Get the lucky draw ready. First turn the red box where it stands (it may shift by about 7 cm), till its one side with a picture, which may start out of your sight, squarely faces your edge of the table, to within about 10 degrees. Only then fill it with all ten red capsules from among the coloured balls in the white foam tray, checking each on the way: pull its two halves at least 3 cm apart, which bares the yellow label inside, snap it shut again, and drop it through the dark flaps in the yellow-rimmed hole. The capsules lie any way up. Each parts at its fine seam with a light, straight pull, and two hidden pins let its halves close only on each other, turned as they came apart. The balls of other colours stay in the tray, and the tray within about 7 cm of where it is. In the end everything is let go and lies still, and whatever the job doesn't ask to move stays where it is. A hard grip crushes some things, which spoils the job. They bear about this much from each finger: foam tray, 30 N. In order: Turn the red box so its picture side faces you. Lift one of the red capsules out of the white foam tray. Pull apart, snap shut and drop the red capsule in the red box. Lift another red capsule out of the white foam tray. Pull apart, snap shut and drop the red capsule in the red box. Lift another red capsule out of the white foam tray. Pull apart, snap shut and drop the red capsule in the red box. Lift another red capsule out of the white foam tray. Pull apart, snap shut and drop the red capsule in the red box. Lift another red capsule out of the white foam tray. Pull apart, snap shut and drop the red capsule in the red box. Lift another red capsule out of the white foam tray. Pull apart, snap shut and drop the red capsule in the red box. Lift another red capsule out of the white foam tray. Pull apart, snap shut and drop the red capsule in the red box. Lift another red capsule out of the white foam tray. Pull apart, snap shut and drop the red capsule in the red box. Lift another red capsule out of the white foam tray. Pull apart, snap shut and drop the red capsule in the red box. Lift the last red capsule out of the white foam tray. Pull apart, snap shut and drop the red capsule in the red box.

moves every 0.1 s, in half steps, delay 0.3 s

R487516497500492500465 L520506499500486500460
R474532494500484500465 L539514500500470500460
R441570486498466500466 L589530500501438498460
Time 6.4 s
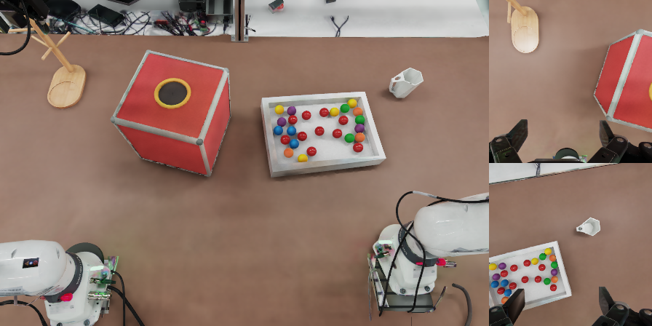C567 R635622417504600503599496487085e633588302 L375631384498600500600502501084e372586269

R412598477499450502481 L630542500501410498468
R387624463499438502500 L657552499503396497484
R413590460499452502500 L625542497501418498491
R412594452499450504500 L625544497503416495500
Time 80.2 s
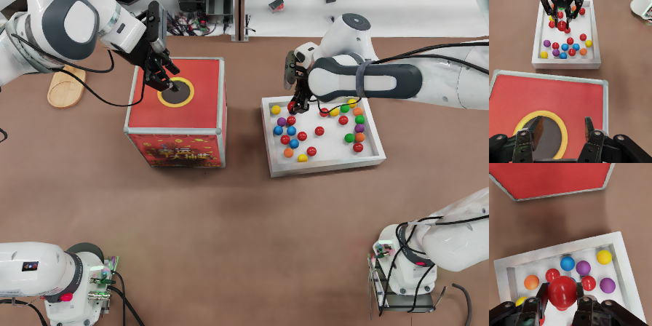C567 R541705384474597498509504600034e619588298 L458657370551586502510497401051e380585259

R426378387504492538490 L515476395509498471500
R424378389504492538490 L513478404509498471500
R424378389504494538490 L510478411510498473500
R425376391504494538490 L510478417510498473500
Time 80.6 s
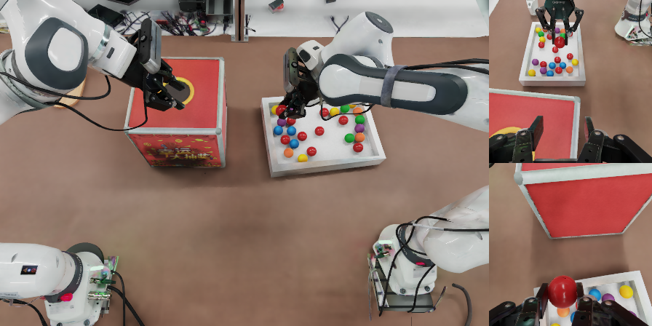C567 R528685367455589497502504600034e628585282 L463653354562578504510497401051e378586243

R423376394504494538490 L510478417510498473500
R422376398504494538490 L510478419510498473500
R424380404504496538490 L513480420508498475500
R425384410503496536490 L513482422508498475500
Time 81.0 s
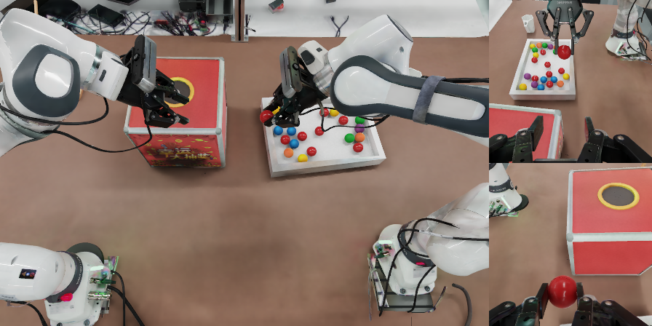C567 R514665349438578494496504600034e637585271 L467650343570571505510497400051e375589231

R437406429502498531490 L533502436509498477500
R448424449502500524490 L551520450509498479500
R466452480502502516490 L581554471507498486500
R479474499501504510490 L604578488506498492500
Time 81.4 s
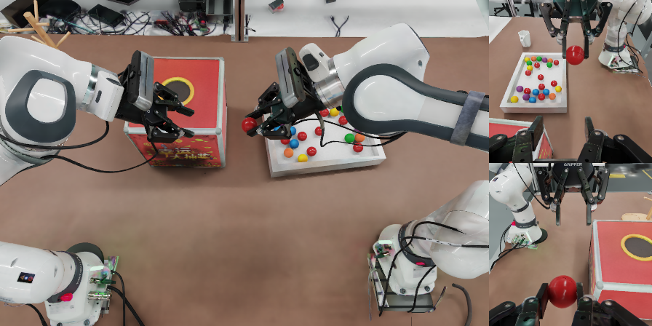C567 R502646332424564491489501599034e644586265 L472648333577564505509497400051e372592223

R488488511500506506490 L618592503505500495500
R492492517499506504490 L627598513
R492494517500506502490 L610578519
R492494517500506502490 L590558522499500494500
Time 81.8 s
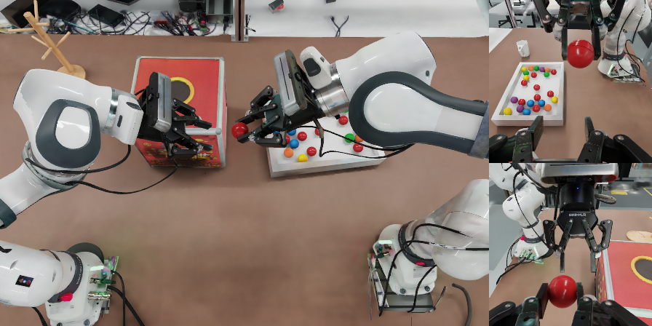C567 R497639325420559490487500599034e646587264 L484655328580559508510500401051e372591224

R493496512 L555532521499500494500
R492498508 L529512517500498494500
R493500506 L509500512503498495500
R495502505 L500496506505496495500
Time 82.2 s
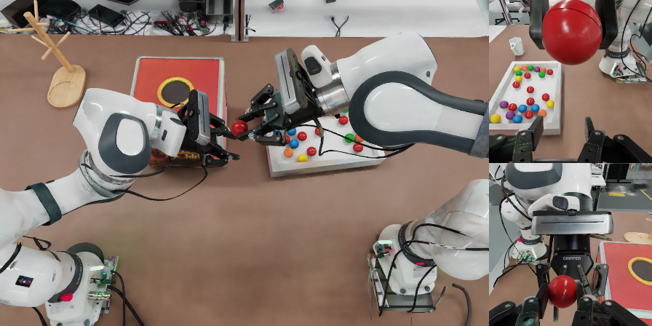C567 R497638326419558492489499599034e646587264 L499667328580559507509499400051e379587238

R495502505 L497494503505496495500
R495504503 L494496501505498497500
R494502501 L494500500
R496502501 L493500498
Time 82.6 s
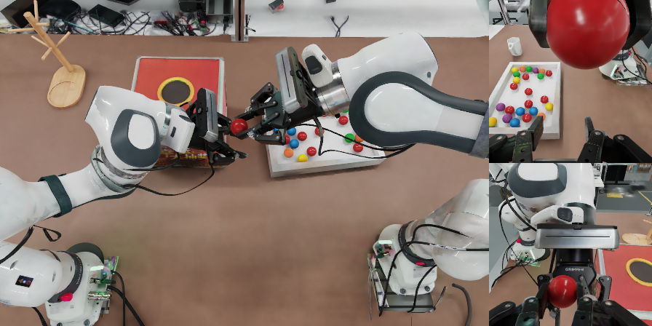C567 R497638327418557492489498599034e646587265 L502668330581558506509498400051e381586244

R498500500 L495502495
L495502495
L495502495
L495500495
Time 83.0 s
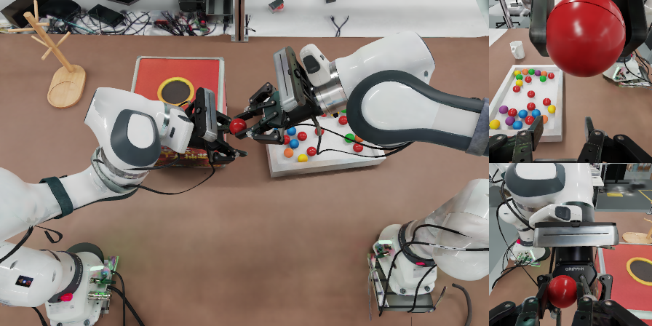C567 R496638327419557492490500599034e646587265 L502668331582557507509500400051e381586244

L495498497
L495496497
L498496499
hold
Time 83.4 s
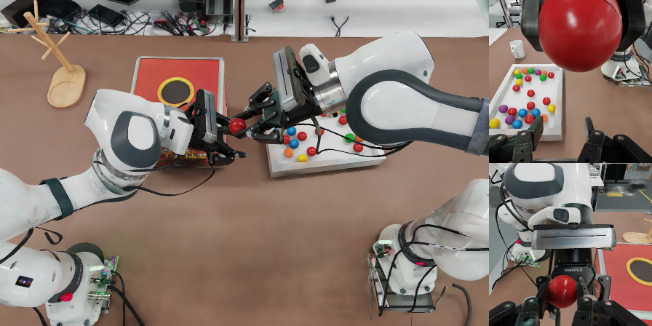C567 R496638327419557492490500599034e645587265 L502668330581557508509500400051e380586244

hold
hold
hold
hold
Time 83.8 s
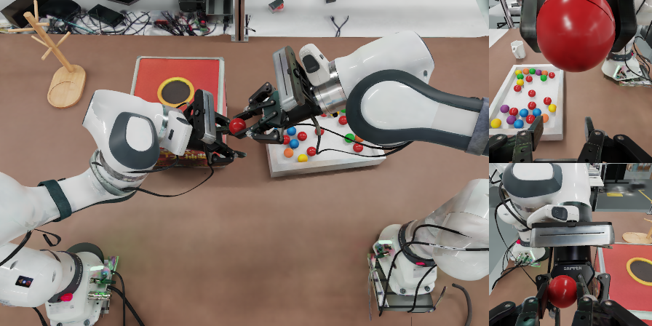C567 R496638327419557492490500599034e645587266 L501668330581558508510501400051e380586243

R502500500501496504490 L494490491488496493500
R502500500504494507490 L485480483479492489500
R501500498509486518490 L466456463457486476500
R500502498513478526490 L447434447440480466500
R502508500519474532490 L433416441425476457500
R504514499519470534490 L425406439418472453500
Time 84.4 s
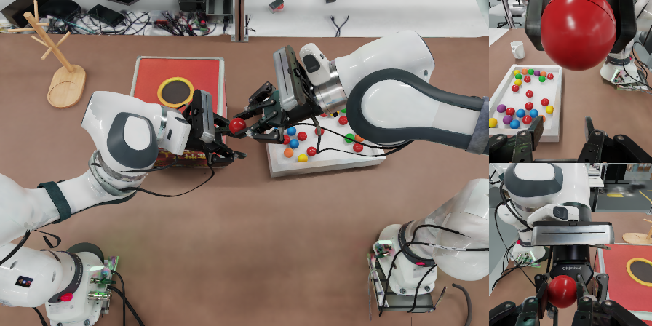C567 R496638327418556491489499599034e646586266 L501667329583555507512494401051e379587241

R503514497519468534490 L429406458413472452500
R502512493520468536490 L436408477413472450500
R500506494520468536490 L452416500413474450500
R499506494520470536490 L467424517413474452500
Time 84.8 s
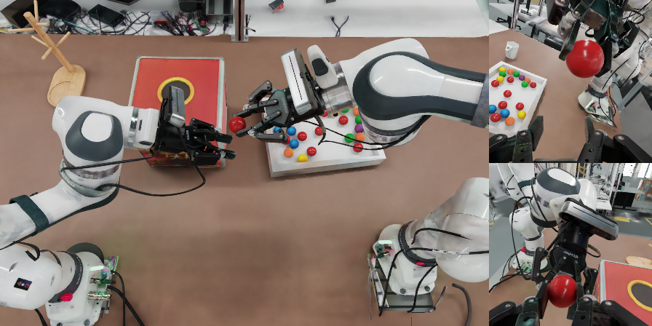C567 R496637327411544485478489597034e647586270 L494655323593536501518455413051e372588232

R499504494519474532490 L496444524424480460500
R497504495516478529490 L519460524436484467500
R497502495511484520490 L535478518457490478500
R496500493508490515490 L548494517472496487500
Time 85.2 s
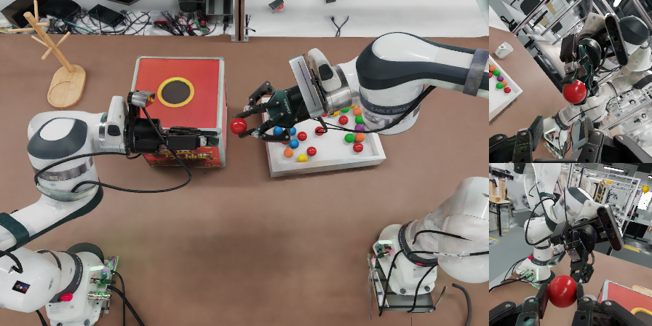C567 R496638327408530474467476591034e646586274 L487642323599511505512418444051e366591225

R497498495505494511490 L554508517483500496500
R497494495504496509490 L559514520488500501500
R497494495502498508490 L555514521490500502500
R497496497502498508490 L549514523493500504500
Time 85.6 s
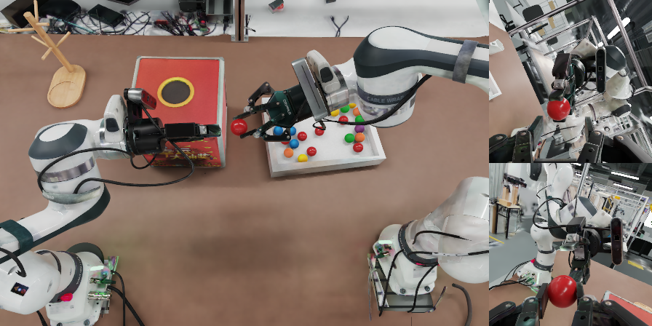C567 R496639327408525469462470588034e645585276 L489636324599499510503408462051e364591226

R498498499501498506490 L538514521495500503500
L528514520
L523514519
L521514517
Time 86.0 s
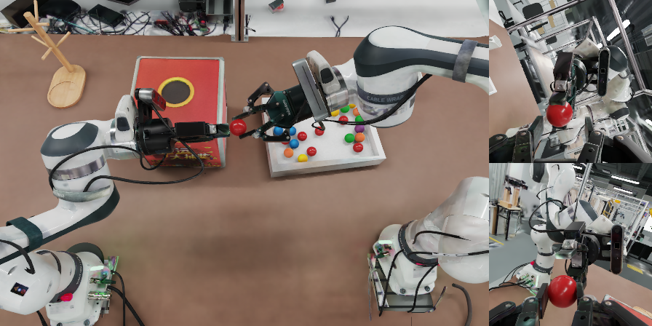C567 R496638327408523468462468587034e644585276 L494636324599498510502406465051e366589230

L520514515
L520514515
L518512514
L516510513
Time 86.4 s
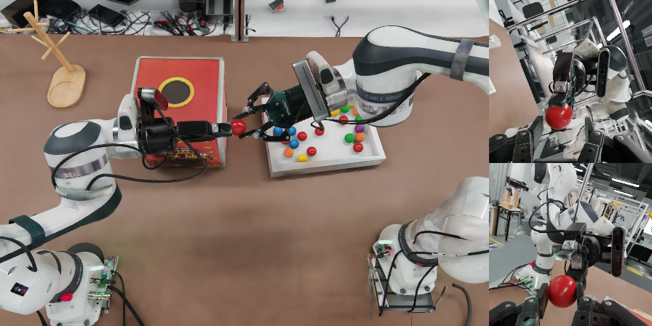C567 R496639327408522468462467587034e644585277 L495636324599498510502406466051e367589231

L508506508
L503504503
hold
L495498495
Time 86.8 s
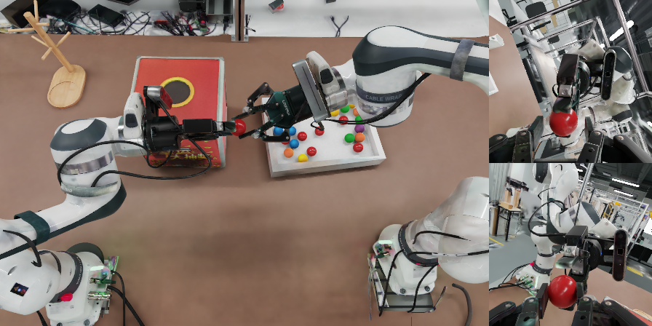C567 R496639327408522468462467587034e644585277 L497638326599500510503406467051e368588234

L495496495
L495496495
L493496496
L493496496
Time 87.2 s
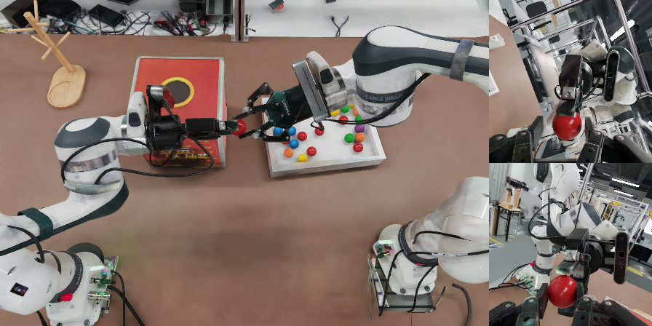C567 R496639327408522468462467587034e644585277 L498638327599500510503406467051e369587235

L493496496
L493496496
L493496496
L493496498
L495498495
L495498495
L495500497
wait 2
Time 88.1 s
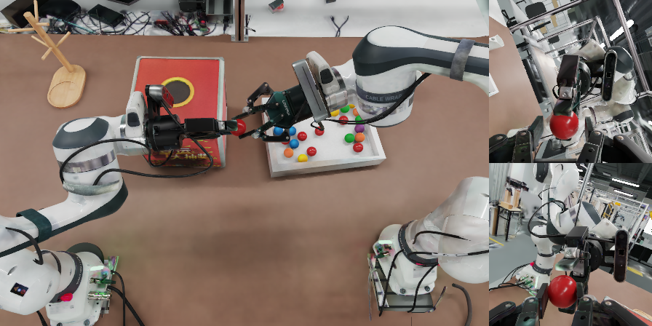C567 R496639327408522468462467587034e644585277 L497638327599500510503406466051e369588235

hold
hold
L500500500498500500460
L500500500498500500460
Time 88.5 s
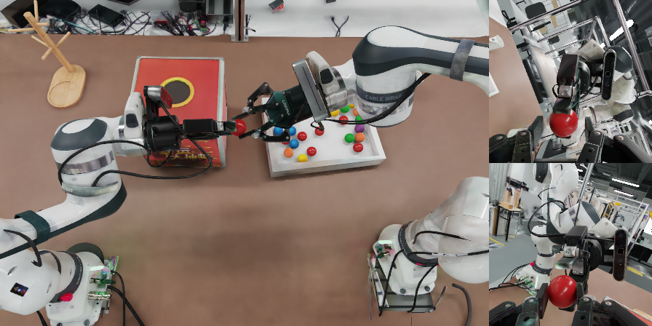C567 R496639327408522468462467587034e644585277 L497638326599500510503406466051e368588234

L500500500498500500460
L500498500500502500466
L500498500500502500466
L500498500500502500466
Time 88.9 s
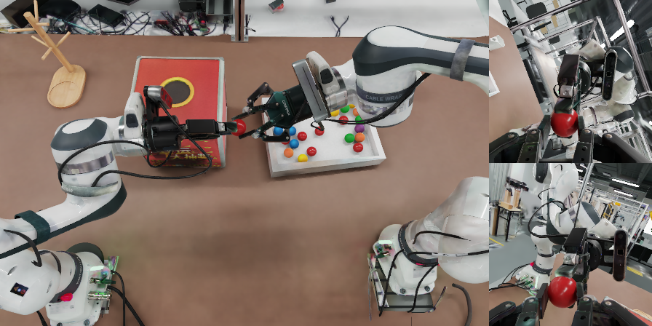C567 R496639327408522468462467587034e644585277 L497638326599500511504406466034e368588234

R502500500500500500519
R502500500500500500519
R502500500500500500519
R502500500500500500513
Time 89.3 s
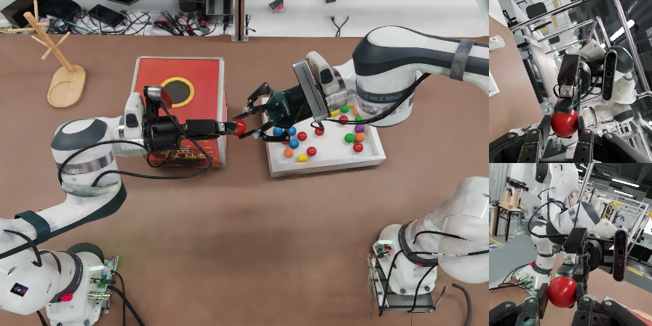C567 R496639327408522468462467587034e644585277 L497638326599500511504406466034e368588234

hold
hold
hold
hold
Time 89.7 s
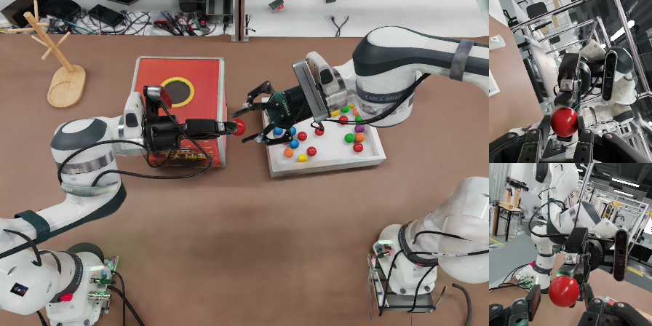C567 R496639327408522468462467587053e644585277 L497638326599500510504406467034e368588234

hold
hold
hold
R511496501499502502500
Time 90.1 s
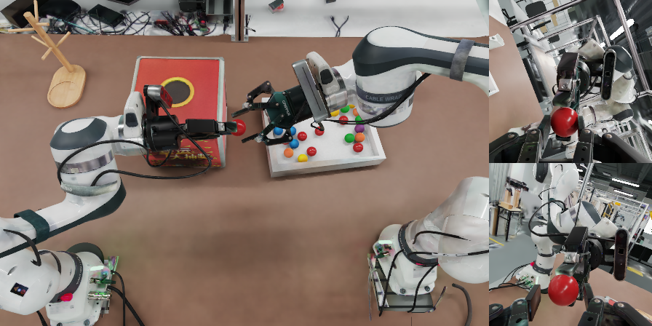C567 R496639327408522468462467587053e644585277 L497637326600500510503406466034e368588234

R520494505497504503500
R535492510482516511500
R547490513471526516500
R539496509462536522500
R527504501458540523500
R502508493468532519500
R482512486478522510500
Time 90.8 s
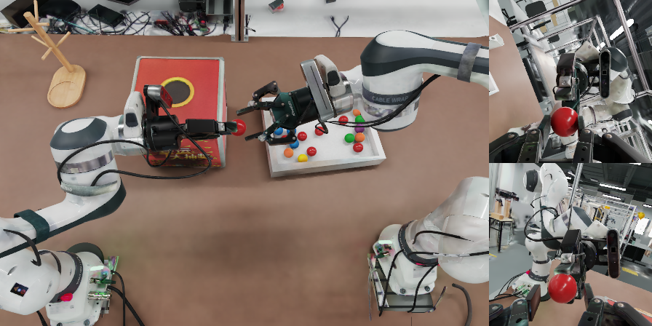C567 R499637328405513473471475592053e647586275 L497637326600500510503406466034e368588234

R472506488491512504500
R469502493498506500500
R475502500
R479504505
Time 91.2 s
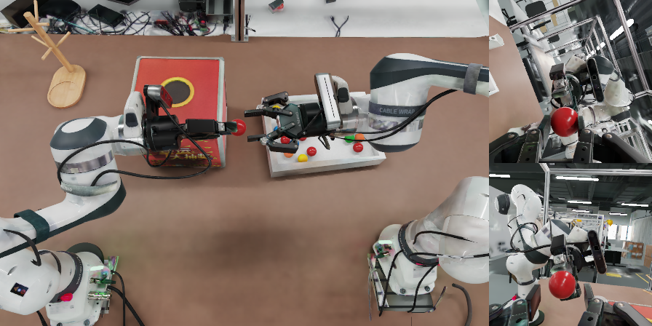C567 R500638328401500488488491599053e651587273 L497637326600500510503406466034e368588234

R481506507
R481506507
R481504507
R483504506
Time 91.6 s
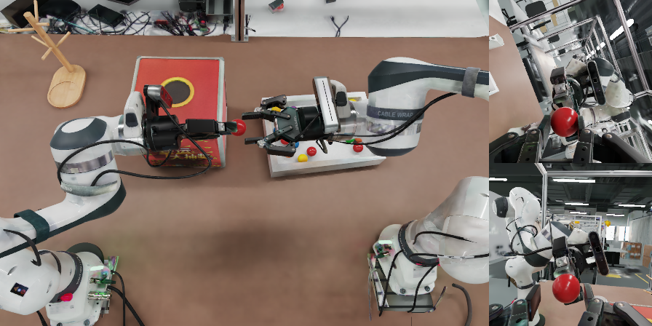C567 R499637326401499489489492599053e651587273 L497637326600500510503406466034e368588234

R485504506
R491504504
R495504503
hold
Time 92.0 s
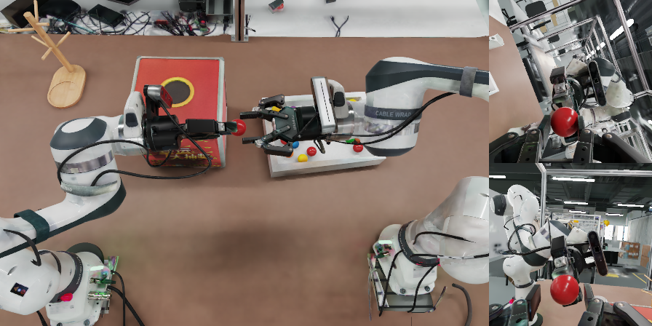C567 R498637327401499490490491599053e650586273 L497637326600500510503406466034e368588234

hold
R506496499
R506496499
R506496499
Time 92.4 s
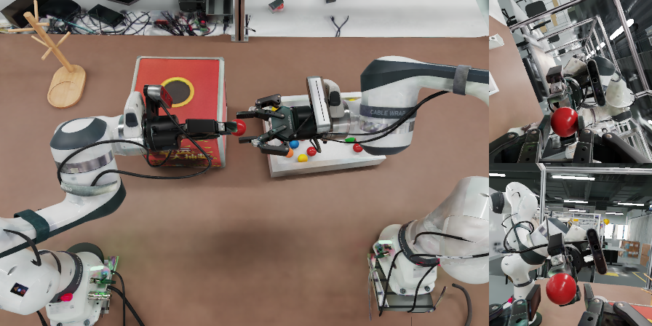C567 R496638327401500490490491599053e648586274 L497637326600500510503406466034e368588234

R506496499
R506496499
R506496499
R506496499
R506496499500500500460
R506496499500500500460
R506496499500500500460
R506496499500500500464
R506498499500500500466 L503502497
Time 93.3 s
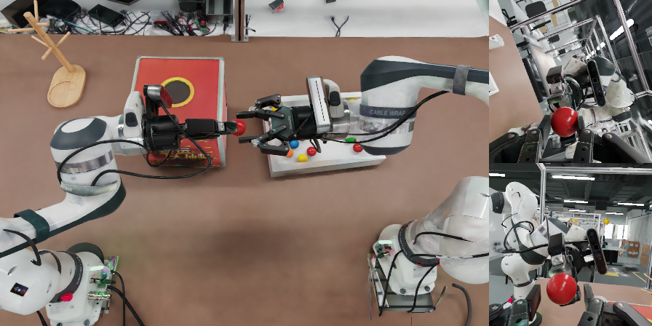C567 R496638327401500490490491599045e648586274 L497637326600500510503406466034e368588234

R506498499500500500466 L503502497
R506498499500500500466 L503504497
R504500499 L503504497
R504500499 L501504498
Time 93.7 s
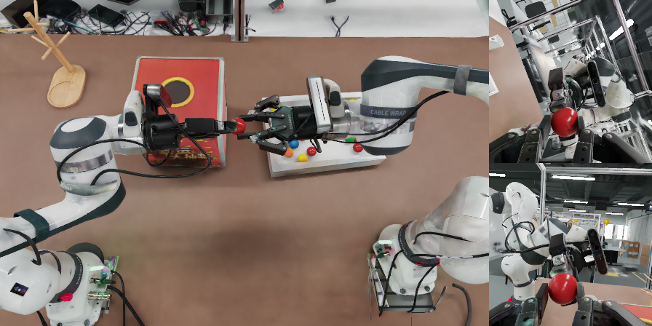C567 R496638327401500490490491599035e649586274 L497637326600500510503406466034e368588234

L501506498
L501504498
L501504498
L500504498
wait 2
R507500504500504498490 L492502502500496502490
R515502509501506496490 L485502506499494504490
R519502512500510494490 L479504507500490506490
R525504516500512494490 L472504511500486508490
R530504519499514494490 L464504513498484509490
R533502523497514495490 L456502515498482509490
R535502524497514497490 L449502517498482509490
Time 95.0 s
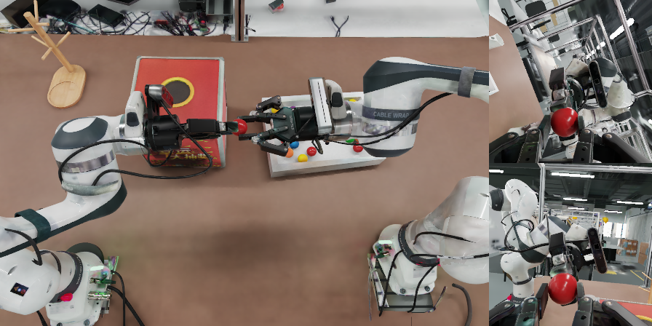C567 R497639327400502492491490599035e650586273 L497638326600501510504406466034e369588234

R536502526495514497490 L442502517498482507490
R538502527496514499490 L438502518498482507490
R543502530496512499490 L433504521499482504490
R546504534496512501490 L429504522499482504490
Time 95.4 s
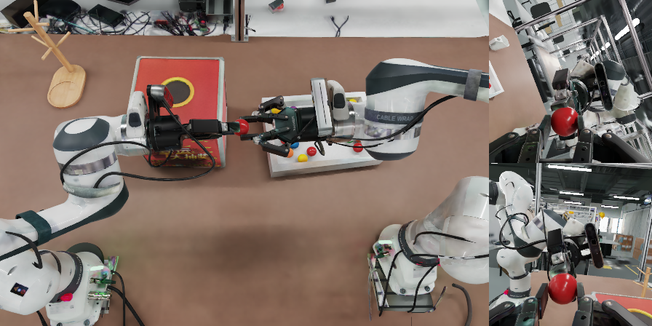C567 R498639327400506495494489599035e651587272 L498638326599503511507406466033e369588234

R548504535496512501490 L426504525499482504490
R539500525494510501490 L436498514500486502490
R520502507496504501490 L455484503500492500490
R505506497 L470478497502494500490
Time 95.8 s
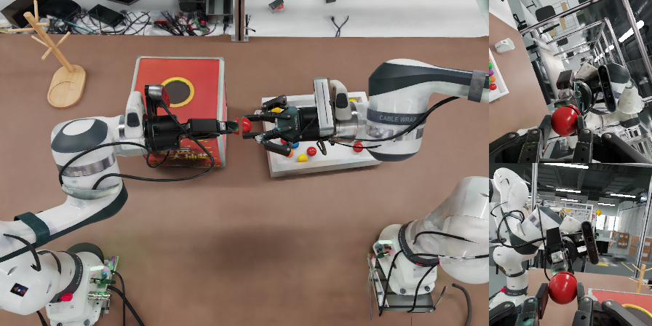C567 R501640330400507498497489599035e653587271 L495640328599506515511406467032e368588232

R497510497 L475478498
R494512500 L477478500
R494512500 L477480500
R492510500 L479480499
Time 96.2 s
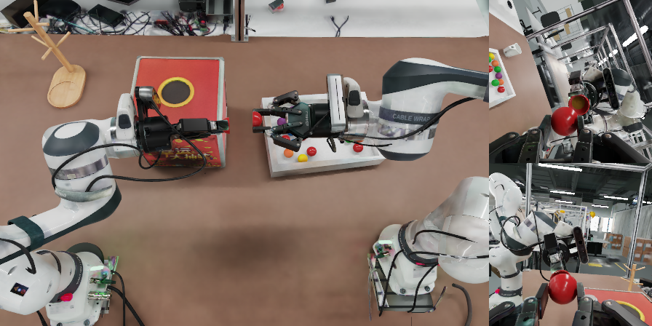C567 R505638332400506501501488599035e657589268 L491641329598507518512406468032e367589230

R492508500 L485484498
R492506500 L491492496
R492506500 L498498499
R492506500
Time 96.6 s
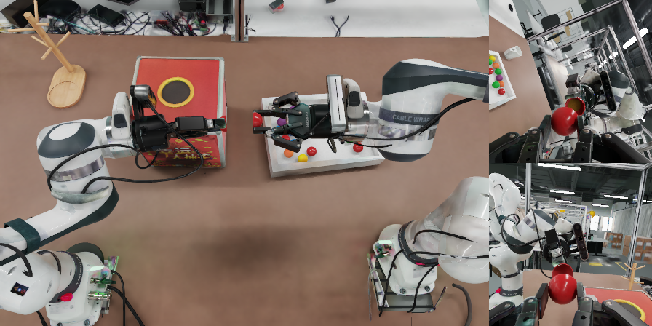C567 R505639332400506501501489599035e657589268 L489639330598507520513406468032e366590228

R492504500 L505504503
R492502500 L505504503
R492498500 L505502503
R494496500 L505502503
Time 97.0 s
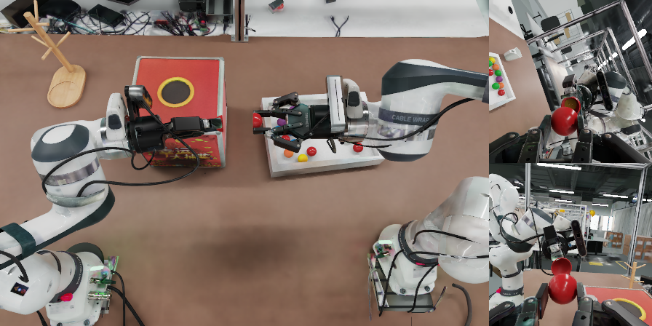C567 R505640332400507501501490600035e656589268 L488638329598506520513406467032e365591225

R494494501 L505502503
R496494501 L505502503
R496494501 L505502503
R498498500 L505502503
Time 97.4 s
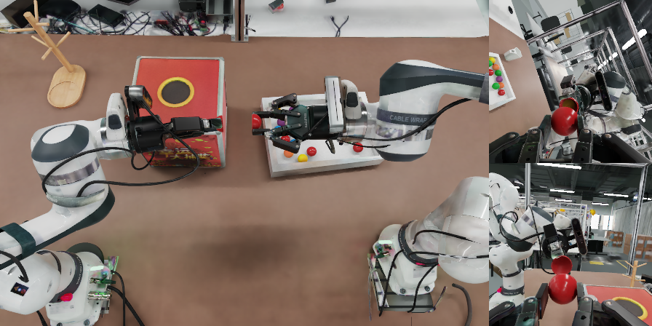C567 R505640332400507501500491600035e656588269 L488638329598506520513406467032e365591225

L505502503
L505502503
L505502503
R489496490499492504490 L517496496499508496490
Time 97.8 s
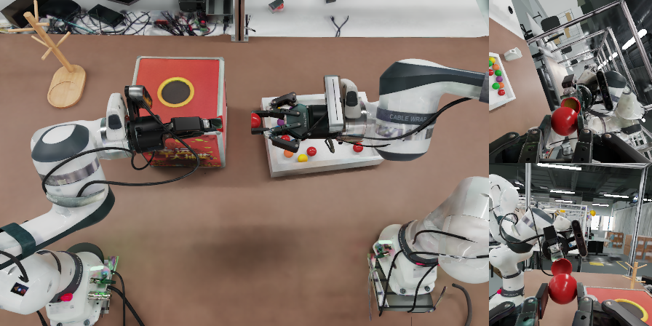C567 R504640332400506501500491600035e656588269 L488638329598506520513406467032e365591225

R478492479500486508490 L531490486499516490490
R467490475499482511490 L543486481501520487490
R462494481501482510490 L546488486501520487490
R469500491501488506490 L536492495504512491490
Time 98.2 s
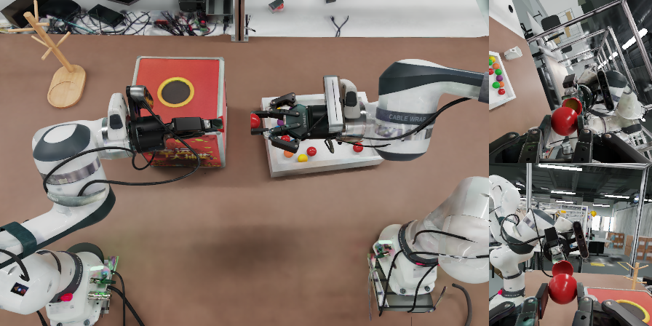C567 R504639330400505499499491600035e655588269 L489639328598506519512406467032e365591226

R477504498503492503490 L525494502504506493490
R488504501504496501490 L516494504505504495490
R494500501 L510492499505502497490
L506492499505502497490
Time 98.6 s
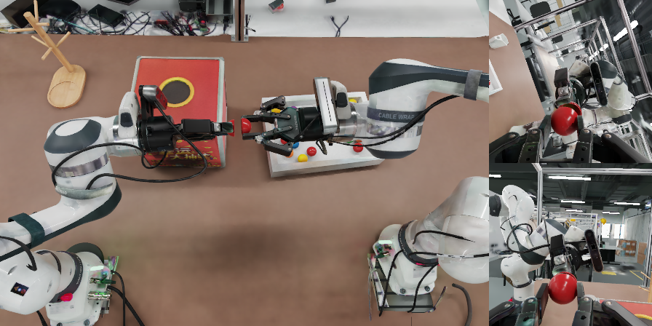C567 R499638327400500492492493599035e651587271 L495638326599502511505405468032e367589231

L507490494505502497490
L507490494505502497490
L507490494505502497490
L507492494505502497490
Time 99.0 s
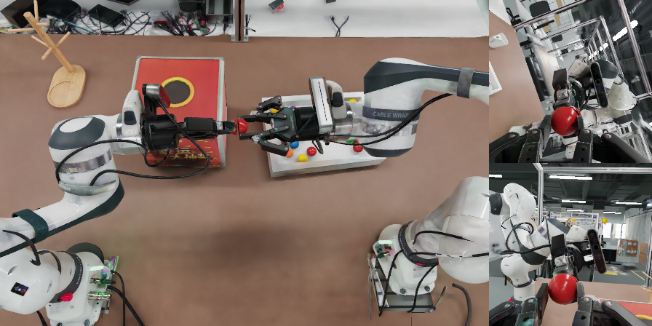C567 R497638327400500491491493599035e649586272 L496638327599502510505405469032e368588233

L505492495
L505494495
L505496497
L505496497
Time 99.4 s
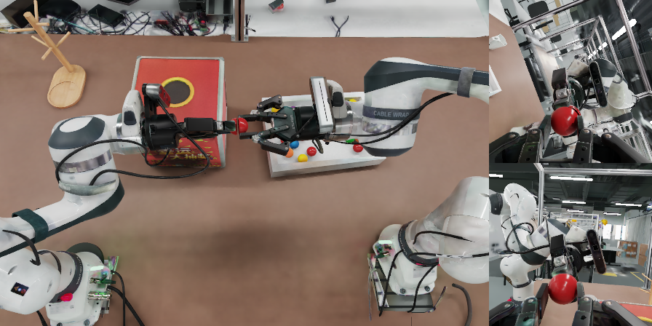C567 R497638328400500491491491599035e649586273 L496638327599501510504406466032e368588233

L505498497
L503498497
L502502500
hold
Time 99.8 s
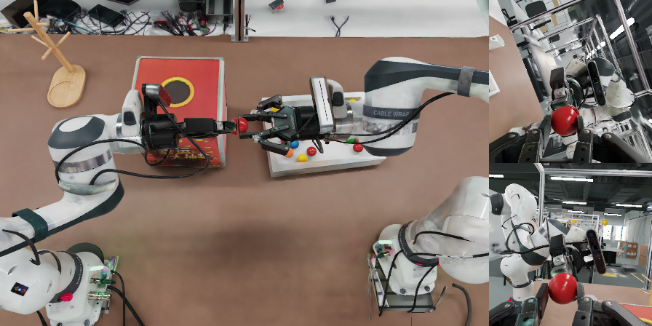C567 R497638328400499491491491599035e649586273 L496637327600500509504406466032e368588233

hold
hold
hold
hold
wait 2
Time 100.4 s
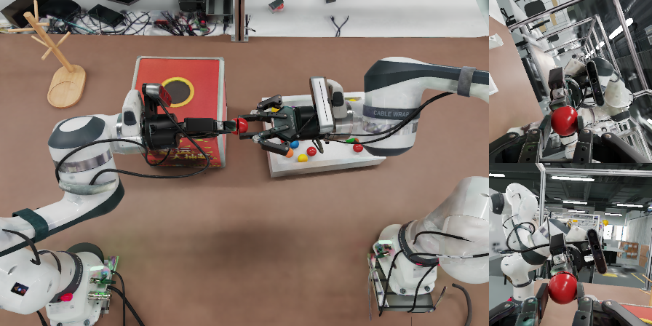C567 R497638327400500491491490599035e650586273 L496637326600500509503406466032e368588233

hold
L502502500
hold
R493500496 L510502498
R485498491498498500490 L516500496500502500490
R482498488 L519500493
R478496485498496500490 L525498492
R478496485 L525498492
R478496485 L523498492
